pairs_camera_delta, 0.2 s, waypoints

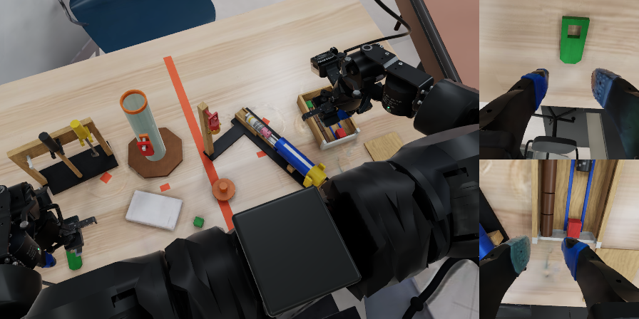R 188 -82 832, -5 32 95, 90 -39 18, 28. L -319 179 749, 4 56 83, 92 -35 19, 38. Camera 798, 0 -42 -91

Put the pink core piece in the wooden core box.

R: position x=-24 y=-3 z=-6 rotation rx=+0.3 ry=-0.5 rz=-0.7 grip=+7 | L: position x=+0 y=+0 z=+0 rotation rx=+0.5 ry=-0.3 rz=+0.4 grip=+1
